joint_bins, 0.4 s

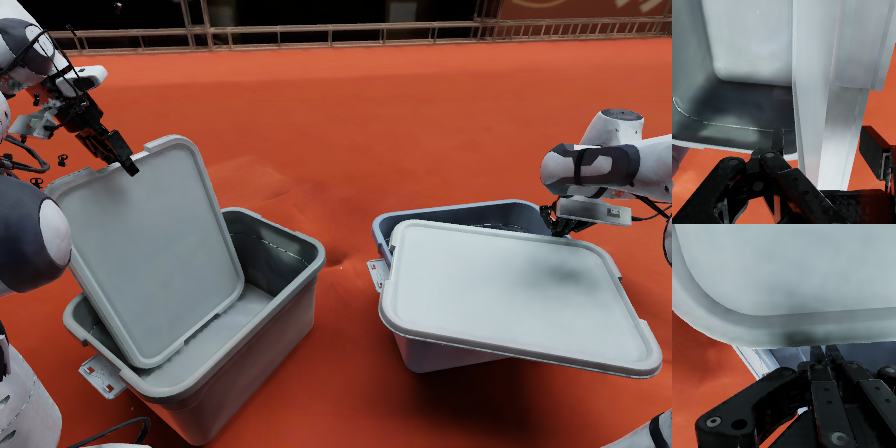R joints 3 2 -17 -118 -1 130 1, 582 -528 282, 16 -5 -99, 28 96 0, 7. L joints 8 4 12 -85 -20 88 50, 568 489 485, 9 -31 -95, 55 81 -21, 59. Camera -175 43 885, 80 -1 -59, -1 -100 0

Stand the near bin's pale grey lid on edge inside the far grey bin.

128 129 128 134 129 123 127 22 130 130 129 137 127 121 128 168
